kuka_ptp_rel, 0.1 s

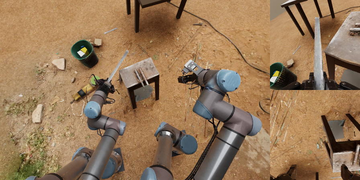R joints 46 -127 111 -95 -71 -42, 370 -314 208, 48 -1 -88, -3 100 -2, 88. L joints 58 -100 138 -180 -83 204, 518 137 51, 73 -30 -62, -61 -69 -38, 20. Camera 128 50 930, 31 -8 -95, -25 -97 0

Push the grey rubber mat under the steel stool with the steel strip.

L: PTP_REL {A1 -2.85, A2 -0.45, A3 -0.71, A4 2.20, A5 0.15, A6 -4.43}
L: GRIP(0.0)
